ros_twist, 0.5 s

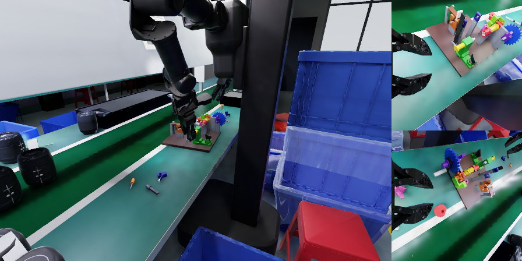R 145 -310 191, 23 52 -82, 91 -42 -1, 36. L 73 250 139, 14 -44 -89, -84 43 -35, 45. Camera -341 1039 533, 40 -83 -38, -90 -43 0

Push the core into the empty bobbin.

right_twist: {linear: {x: 0.000, y: 0.000, z: 0.000}, angular: {x: 0.00, y: 0.00, z: 0.00}}
right_gripper: {position: 0.037}
left_twist: {linear: {x: 0.017, y: 0.178, z: -0.007}, angular: {x: -0.03, y: 0.30, z: 1.21}}
left_gripper: {position: 0.046}
